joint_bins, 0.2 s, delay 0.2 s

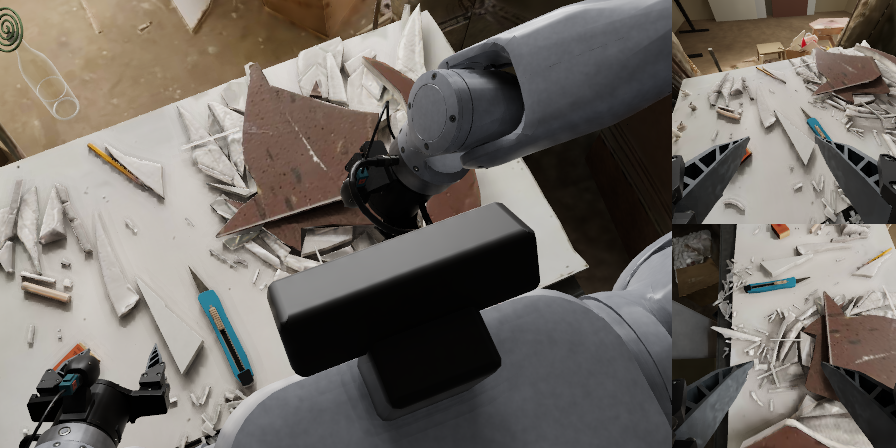R joints 12 -37 -47 -125 59 30 13, 262 -75 135, 2 41 -91, 100 -5 0, 78. L joints 76 10 1 -138 -58 -18 35, 218 242 124, 69 -21 -69, -29 -96 0, 77. Camera 6 55 905, 33 -13 -93, -36 -93 0

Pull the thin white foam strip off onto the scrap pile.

128 128 128 128 128 128 128 255 128 128 128 128 128 128 128 254
